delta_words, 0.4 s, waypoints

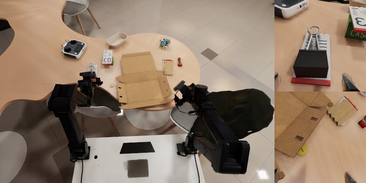R 276 758 471, -24 61 76, 75 -38 54, 77. L -324 816 612, -18 33 93, 98 1 18, 73. Camera 875, 0 85 53, 100 -1 0

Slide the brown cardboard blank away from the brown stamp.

R left 17 down 16 away 28 tipnear 12 ccw 14 tipright 14 close 5 L left 1 up 1 ccw 1 close 1
